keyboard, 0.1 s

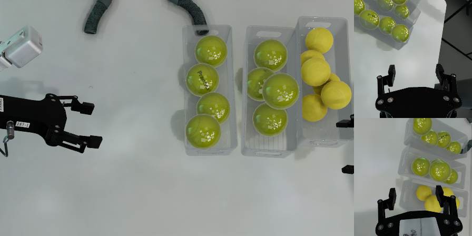R 267 685 155, -65 72 25, -18 -46 87, 68. L -142 648 183, 86 52 0, 29 -49 -82, 69. Camera 867, -1 96 28, 100 1 0

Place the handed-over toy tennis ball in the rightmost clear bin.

R> a1 s5
